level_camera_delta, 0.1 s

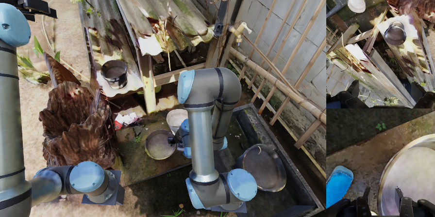R 70 1154 471, -20 98 4, -98 -20 9, 45. L -373 314 557, 32 68 66, -95 24 21, 88. Camera 1269, -1 83 55, 100 1 0

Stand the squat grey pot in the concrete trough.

R500503500500500500499 L500500500500500500500
